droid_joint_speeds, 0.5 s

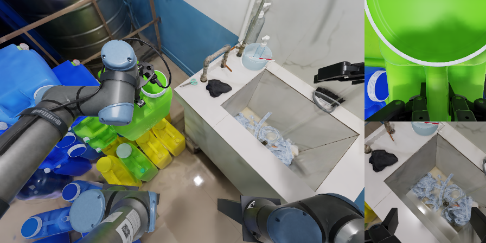R joints -72 -54 -113 -77 82 15, 373 -363 405, 46 0 -89, 0 -100 0, 88. L joints -87 -76 -127 -55 102 47, 413 249 194, 20 22 -95, -66 -69 -30, 23. Camera 74 -3 753, 41 7 -91, 8 -100 -4

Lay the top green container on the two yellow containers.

[0.00, 0.00, 0.00, 0.00, 0.00, 0.00, 0.00, -0.03, -0.11, -0.04, 0.15, 0.01, -0.02, 1.00]
